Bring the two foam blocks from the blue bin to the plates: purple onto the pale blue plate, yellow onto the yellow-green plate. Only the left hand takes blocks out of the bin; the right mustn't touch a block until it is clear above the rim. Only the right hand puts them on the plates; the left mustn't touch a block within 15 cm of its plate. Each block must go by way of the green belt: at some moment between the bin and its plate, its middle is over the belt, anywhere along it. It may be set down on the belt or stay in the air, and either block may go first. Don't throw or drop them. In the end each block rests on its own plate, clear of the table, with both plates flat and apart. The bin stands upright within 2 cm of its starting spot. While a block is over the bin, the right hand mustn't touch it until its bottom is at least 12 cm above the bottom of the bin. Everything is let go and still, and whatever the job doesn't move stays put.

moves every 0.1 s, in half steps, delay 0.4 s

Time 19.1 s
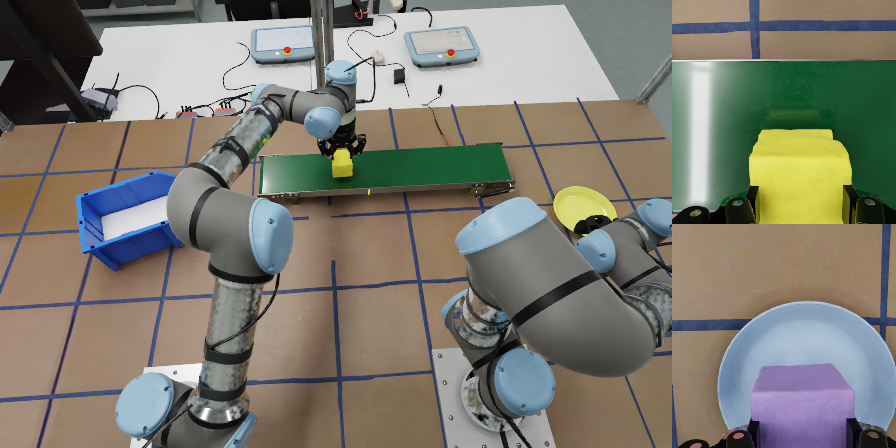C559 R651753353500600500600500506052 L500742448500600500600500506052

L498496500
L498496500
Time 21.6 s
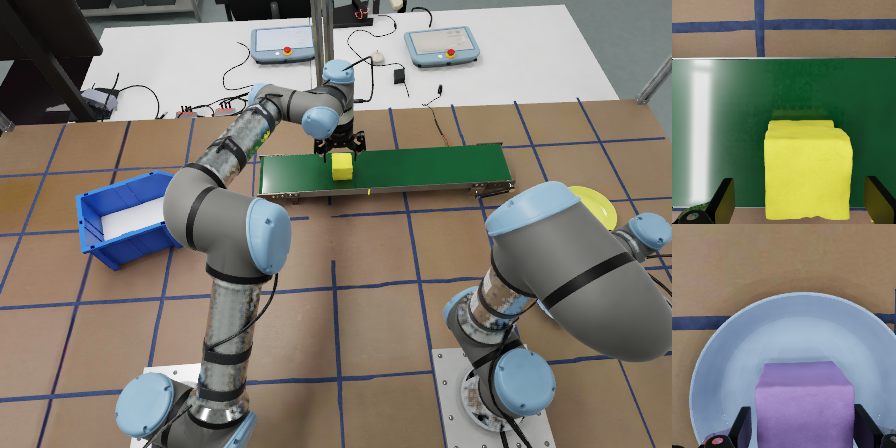C559 R652761352499600500600501506084 L496737447500600500600500506087

R316434612 L303452395
R304452619 L301460395
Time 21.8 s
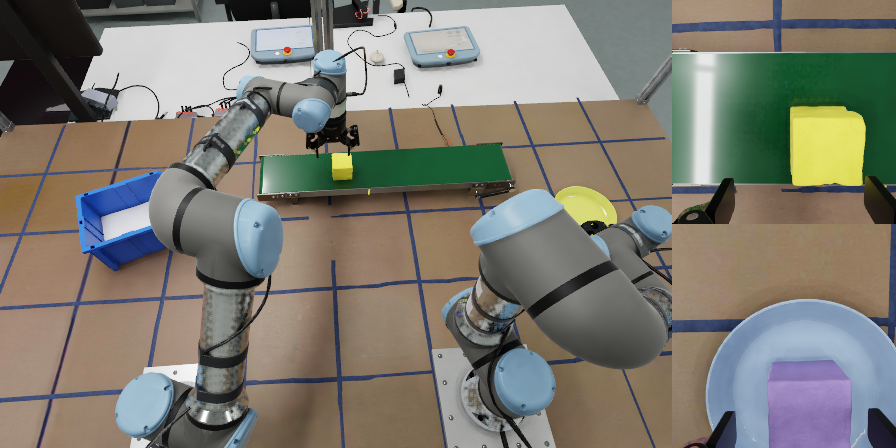C559 R649754355499600500600501506088 L489729443500600500600500506087

R297462623 L299462392
R293468625 L301464393
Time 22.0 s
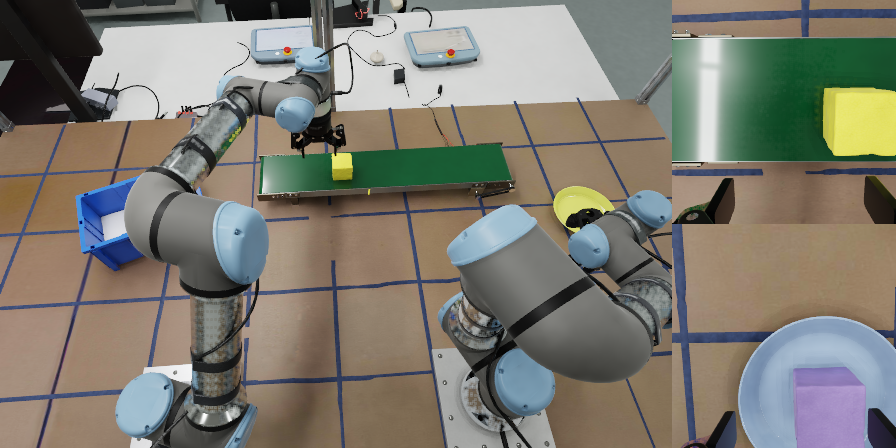C559 R641747360499600500600501506088 L478725438500600499600500506087

R291472626 L301466393
R291474626 L318468402
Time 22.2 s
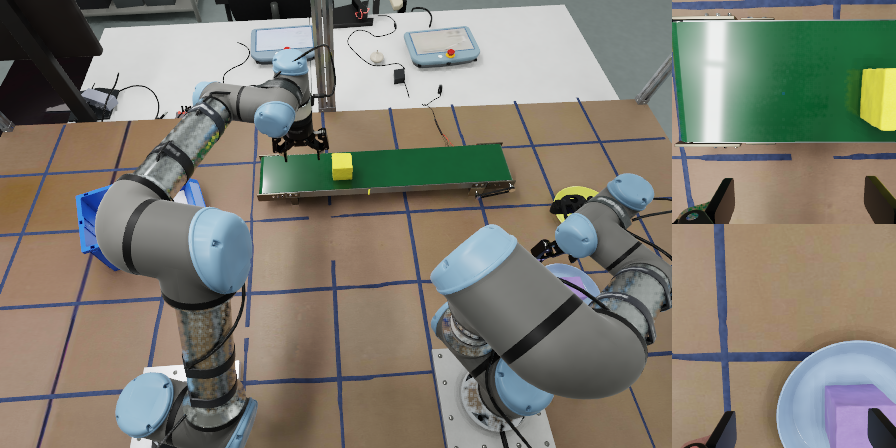C559 R630744367499600500600501506088 L466723432500600499600500506087

R289474626 L334470411
R289474626 L368476429
